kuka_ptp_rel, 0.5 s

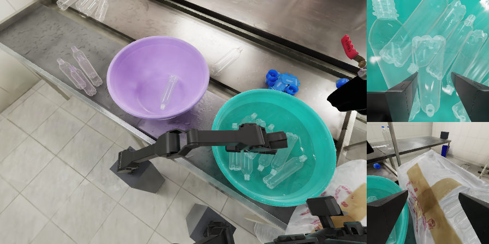R joints -45 50 62 -35 0 -1, 209 -441 334, 65 -65 -39, -71 -71 2, 82. L joints -51 135 129 -65 -12 -79, 362 -163 109, 35 -11 -93, 46 -85 27, 54. Camera 21 -53 840, 34 23 -91, 59 -81 1

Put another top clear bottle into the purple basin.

L: PTP_REL {A1 0.19, A2 1.23, A3 0.35, A4 0.81, A5 0.05, A6 0.17}
L: GRIP(54.3)
